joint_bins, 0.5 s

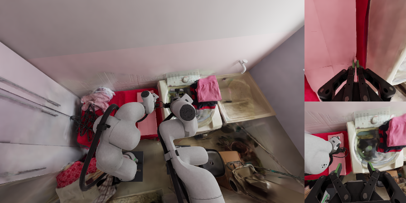R joints 4 -63 10 -161 5 127 10, 353 -191 390, 49 -5 -87, -9 -100 1, 91. L joints -18 18 -8 -133 -23 156 -7, 459 -75 61, -1 -23 -97, -2 -97 23, 9. Camera 61 -8 1119, 41 -5 -91, -11 -99 0

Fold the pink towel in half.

128 128 128 128 128 128 128 255 125 128 131 128 126 127 130 0
